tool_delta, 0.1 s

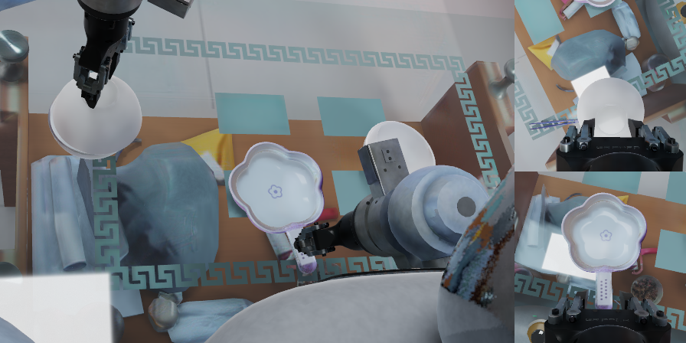R 306 810 339, -9 96 25, 94 0 33, 45. L -5 741 492, 1 100 -1, -30 -1 -95, 48. Camera 878, 24 85 46, 96 -27 0

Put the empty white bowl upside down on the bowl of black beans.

R500501501499500500501 L494499499501498500455
